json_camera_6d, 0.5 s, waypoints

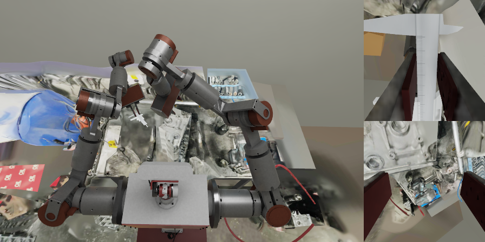R -26 -65 805, 21 26 94, 39 -91 16, 60. L -252 -39 1069, 27 84 47, 86 -43 27, 16. Camera 1268, 2 -52 -85
{"right": {"position": [-0.026, -0.065, 0.805], "rotation": [-0.897, -0.330, 0.293, 0.386, -0.909, 0.159], "gripper": 0.060}, "left": {"position": [-0.252, -0.039, 1.069], "rotation": [-0.427, -0.333, 0.841, 0.861, -0.432, 0.267], "gripper": 0.016}}

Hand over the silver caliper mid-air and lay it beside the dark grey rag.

{"right": {"position": [-0.026, -0.065, 0.805], "rotation": [-0.898, -0.327, 0.295, 0.385, -0.908, 0.165], "gripper": 0.060}, "left": {"position": [-0.256, 0.043, 1.061], "rotation": [-0.293, -0.244, 0.925, 0.928, -0.306, 0.213], "gripper": 0.000}}
